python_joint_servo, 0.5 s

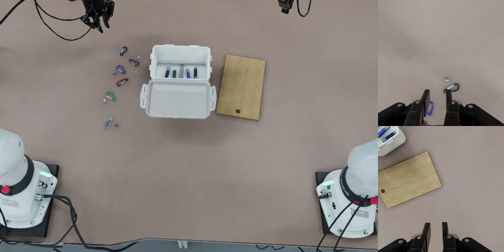R joints 9 3 17 -107 -4 107 -33, 504 -301 327, -2 -9 -100, 86 -50 3, 21. L joints -8 21 -12 -114 4 133 -68, 567 330 135, -3 -3 -100, 72 -69 0, 28. Camera -271 -11 1123, 41 1 -91, 3 -100 1
right.servo_j([0.152, 0.060, 0.305, -1.873, -0.074, 1.864, -0.568])
right.gripper.move(0.021)
left.servo_j([-0.142, 0.370, -0.213, -1.988, 0.066, 2.324, -1.191])
left.gripper.move(0.028)

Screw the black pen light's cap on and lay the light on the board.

right.servo_j([0.214, 0.153, 0.372, -1.871, -0.157, 1.928, -0.816])
left.servo_j([-0.259, 0.516, -0.144, -1.957, 0.114, 2.456, -1.520])
